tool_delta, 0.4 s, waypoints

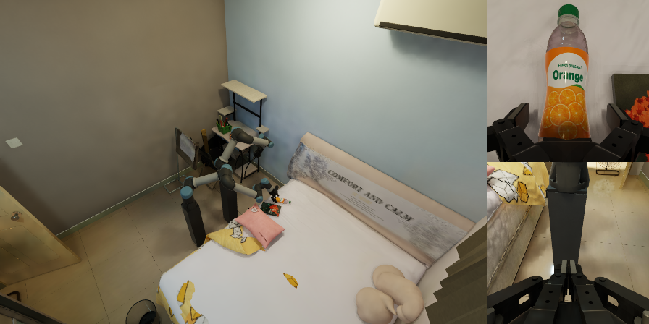R 115 1834 2088, -60 54 -60, -71 -1 70, 1. L 359 1979 1564, 53 83 -18, -31 0 -95, 85. Camera 2666, -1 67 74, 100 1 0

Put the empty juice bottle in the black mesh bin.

R500500500500500500499 L494501512500499501460
